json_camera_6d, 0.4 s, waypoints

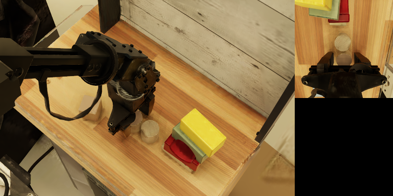R -21 31 646, -1 48 88, -63 68 -37, 40. Camera 615, 0 -46 -89
{"arm": {"position": [-0.021, 0.031, 0.646], "rotation": [0.775, 0.558, -0.295, -0.632, 0.679, -0.375], "gripper": 0.040}}

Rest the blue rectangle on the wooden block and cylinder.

{"arm": {"position": [-0.025, -0.007, 0.628], "rotation": [0.773, 0.560, -0.298, -0.635, 0.676, -0.374], "gripper": 0.052}}
